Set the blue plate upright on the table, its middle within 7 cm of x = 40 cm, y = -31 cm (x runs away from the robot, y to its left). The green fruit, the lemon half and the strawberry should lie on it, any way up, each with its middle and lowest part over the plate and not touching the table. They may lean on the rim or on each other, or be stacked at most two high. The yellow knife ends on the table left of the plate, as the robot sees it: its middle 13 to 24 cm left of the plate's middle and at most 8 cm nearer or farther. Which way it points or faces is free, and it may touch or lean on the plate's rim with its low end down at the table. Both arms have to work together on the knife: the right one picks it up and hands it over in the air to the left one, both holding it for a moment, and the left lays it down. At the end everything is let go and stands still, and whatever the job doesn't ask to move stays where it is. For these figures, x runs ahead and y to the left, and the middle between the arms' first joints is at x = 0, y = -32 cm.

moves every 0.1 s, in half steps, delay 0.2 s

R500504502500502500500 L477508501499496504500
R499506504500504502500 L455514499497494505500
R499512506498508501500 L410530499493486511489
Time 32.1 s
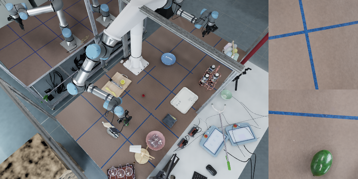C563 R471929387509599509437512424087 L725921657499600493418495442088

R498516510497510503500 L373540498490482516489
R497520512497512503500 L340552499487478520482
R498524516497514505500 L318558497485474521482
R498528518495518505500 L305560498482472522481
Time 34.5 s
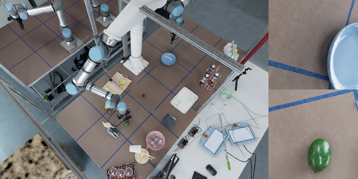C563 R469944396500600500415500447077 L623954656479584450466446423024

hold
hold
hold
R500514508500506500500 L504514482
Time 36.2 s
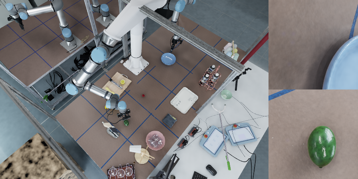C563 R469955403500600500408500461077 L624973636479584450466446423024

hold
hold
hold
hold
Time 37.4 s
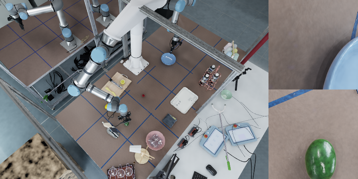C563 R472965393500600500408500462077 L623979632479584450466446423024

R511598478 L497508497502500500492
R507568489 L498504500502500500476
R505544497 L498500500500500500476
R504526499500500500460 L500498500500500500481
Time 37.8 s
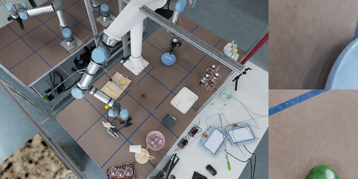C563 R473977389500600500407500462077 L622980632479584451466446423018

R504514501500500500460 L500498500500500500484
R504506501500500500460 L500476500500500500493
L500456500500500500493
R502500500500500500460 L500430500500500500493
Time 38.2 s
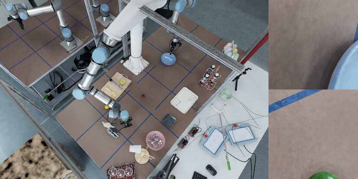C563 R473979389500600500407500462060 L622979631479584451466446423007

R502498500500500500460 L501412502
R502480500500500500460 L501414502
R502460500500500500460 L501420502
R502434500500500500460 L501444502
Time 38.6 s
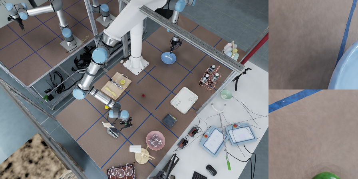C563 R474979389500600500407500462051 L622970631479584451466446423007

R500412500 L501464502
R498416500 L501480502
R498424500 L501490502
R498446500 L501494502
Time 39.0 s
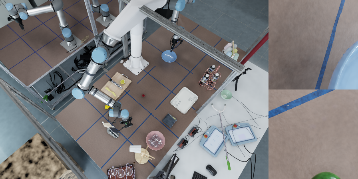C563 R474972389500600500407500462051 L622965631479584451466446423007

R496466499
R496480499
R496490499
R498494500
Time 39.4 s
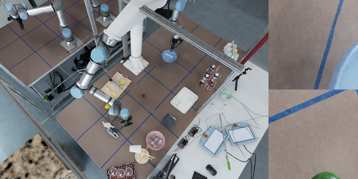C563 R474966389500600500407500462051 L622964631479584451466446423007

R498496500
hold
hold
hold
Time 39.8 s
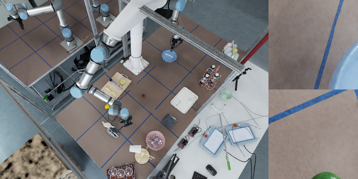C563 R474965389500600500407500462051 L622964632479584451466446423007

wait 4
R516490518500506500490 L490500475
R532480539500510500490 L479500452
R564466575500520500490 L461500406
R593458609500526500490 L446498366
R617462637500534500490 L433498334
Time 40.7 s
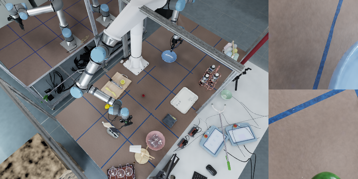C563 R476963392500600500406500465051 L621965628479585451466447423007

R635470656500538500490 L426496313
R643482666500542500490 L422496302
R648490673500544500490 L420494296
R649494676500544500490 L418494293
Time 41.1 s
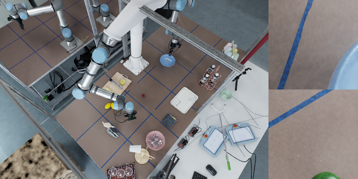C563 R490959408500600500402500479051 L613965608479585451466447423007

R651496678500546500490 L416494293
R651498678500546500490 L418496293
R651498678500546500490 L418498293
R650500680500546500490 L421502298
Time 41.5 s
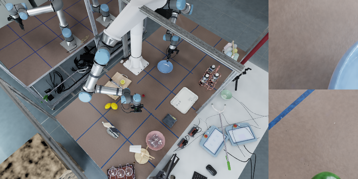C563 R510959431500600500400500500051 L601965580479584451466446423007

R650500680500544500490 L422506302
R650500680500544500490 L435528332
R650498680500544500490 L447548362
R651500678500546500490 L464568403
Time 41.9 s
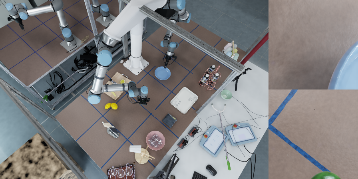C563 R526959449500600500401500517051 L593966560478584451466446423007

R649500678500546500490 L477584435
R649500678500546500490 L485578461
R649500678500546500490 L491568479
R651500678500546500490 L494548490
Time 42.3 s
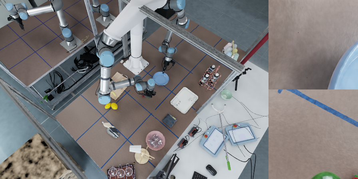C563 R547958473500600500407500537051 L589975548479584451466446423007

R650500680500546500490 L497532497
R650500680500546500490 L498520500500500502515
R650502680500544500490 L500510500500500502515
R641510668500540500490 L500506500500500500515
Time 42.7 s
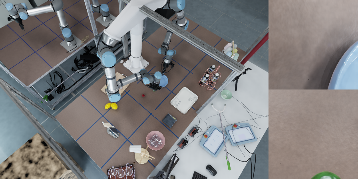C563 R565959494500600500416500554051 L588980547479584451466446423007

R633518657500536500490 L500502502500500500515
R607526627500526500490 L501502502500500500511
R585530601500518500490
R556524567500510500490
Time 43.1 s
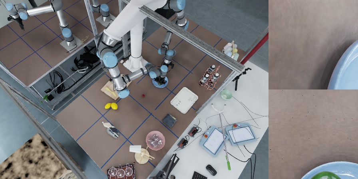C563 R579960511500600500424500566051 L588980547478584451466446423022

R533518541
R519510525
R509506514
R506502510
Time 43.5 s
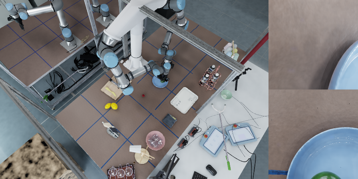C563 R586963518500600500427500569051 L588980547478584451466446423022

R503500505
R501500504
hold
hold
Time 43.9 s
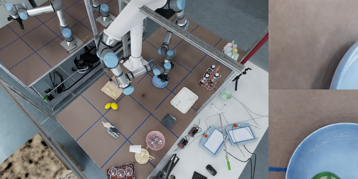C563 R586963519500600500427500569051 L588980547478584451466446423022

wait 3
R500522498 L503478511
R500544498 L509458523
R500568498 L514428544
R499586498 L518404562
R497582497 L511384589500498500510
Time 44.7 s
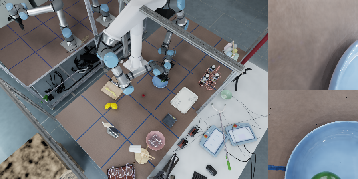C563 R586967520500600500427500569051 L589976550478584451466446423022

R497572497 L503370614500498500510
R497552497 L493362634500500500519
R497536497 L481360650500500500519
R497522497500500502514 L477366647500500500520
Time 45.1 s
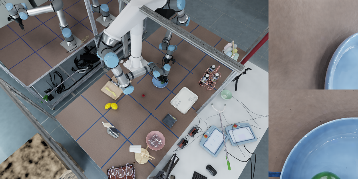C563 R586975520500600500427500569051 L590962562478584451467446423030

R497514495500500502514 L477374640500500500516
R497508497500500502514 L480396617500500500513
R499506498500500500514 L484416593500500500509
R500502500500500500514 L489444561500500500506
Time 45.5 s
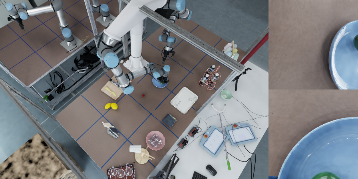C563 R586977519500600500427500569051 L587949577478584451467446423045

L493466537
L497482520
L498490510
L499494506
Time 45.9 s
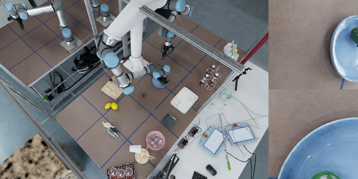C563 R586978519500600500427500569065 L586942585478584451467446423050

L500496502
hold
hold
hold
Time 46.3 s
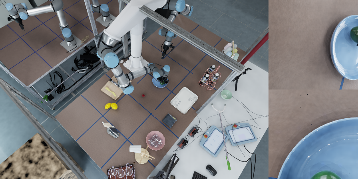C563 R586978519500600500427500569065 L586942585478584451467446423051

hold
R500474500
R500448500
R479402501
R459364500500502500500
R407372502500504500500
R359394505500506500500
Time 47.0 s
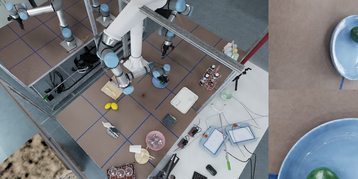C563 R585970520500600500427500569065 L586941585478584451467446423051

R321428508500508500505
R295456515500510500505
R282474516500510500507
R276482516500510500507
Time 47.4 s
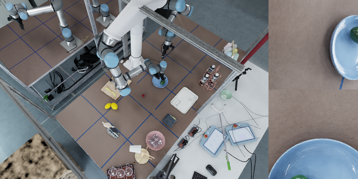C563 R565958521500600500430500571066 L586941585478584451467446423051

R272488515500510500505
R272488515500510500500
R272490515500510500505
R272490515500510500500
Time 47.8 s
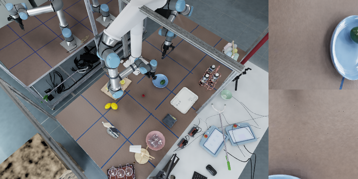C563 R541957523500600500432500574072 L586942585478584451467446423051

R272490515500510500505
R272488515500510500500
R274488516500510500505
R274488516500510500500
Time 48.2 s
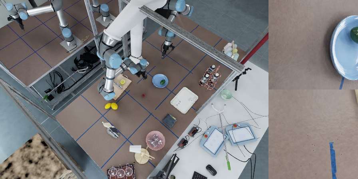C563 R510956525499600500436499577076 L586942585478584451467446423051

R289488515500508498500
R301488514500508498500
R339490511500506498500
R372492508
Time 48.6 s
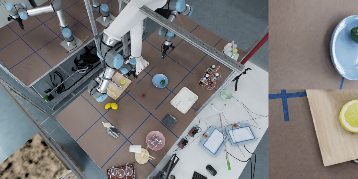C563 R486955527500600500438500579080 L586942585478584451467446423051

R416494507
R450496504
R473496502
R487498501
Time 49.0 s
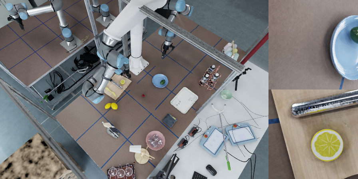C563 R471954528500600500440500580080 L586942585478584451467446423051

R494498499
hold
hold
hold
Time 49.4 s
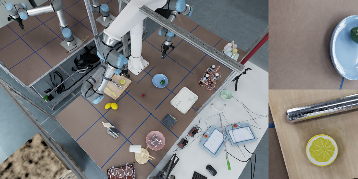C563 R470954528500600500440500580080 L586942585478584451467446423051

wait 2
R486516488
R468534478
R447570465
R429600454
R438620458
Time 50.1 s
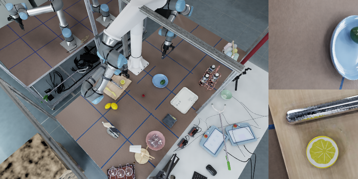C563 R468956527500600501440500580080 L586942585478584451467446423051

R449632465
R466618478
R479600487
R488570491
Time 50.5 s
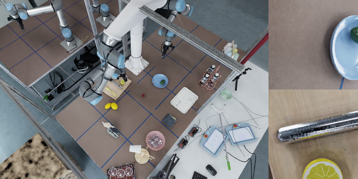C563 R461972522500600500440500580080 L586942585478584451467446423051

R495546497
R496526499500502500460
R498514500500502500460
R500508500500502500460
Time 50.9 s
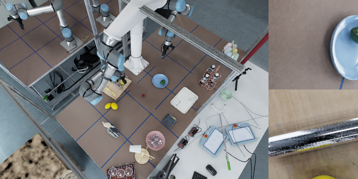C563 R460978521500600500440500580080 L586942585478584451467446423051

R500504500
R500502500500500502460
R498498500500500502460
R498480500498500501460
